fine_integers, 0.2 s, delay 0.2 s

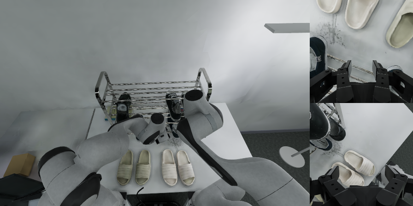R 300 -224 431, 4 -22 -97, -73 -67 13, 85. L 376 -16 231, 19 -2 -98, -41 91 -10, 40. Camera -81 -4 1135, 65 1 -76, -1 -100 -2
29966,-22360,43128,27053,-11659,1786,8454,37608,-1608,23076,-6295,28913,-882,3983

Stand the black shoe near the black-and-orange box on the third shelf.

28717,-27254,42241,26634,-13533,1218,8500,38859,-6532,22316,-5050,28144,-343,4039
